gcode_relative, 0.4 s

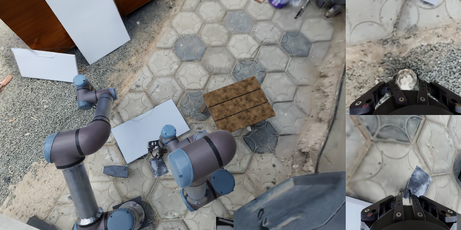R 260 -12 19, -19 27 -94, -57 75 33, 19. L 769 272 -3, 0 0 -100, -49 87 0, 59. Camera 64 -19 1343, 30 -11 -95, -35 -94 0

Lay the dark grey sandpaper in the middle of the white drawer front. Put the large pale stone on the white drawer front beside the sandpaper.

T1 G91 G1 X0.4 Y-0.1 Z1.5 A0.0 B0.0 C0.0 S0.2
T2 G91 G1 X0.6 Y0.0 Z3.5 A0.0 B0.0 C0.0 S18.7
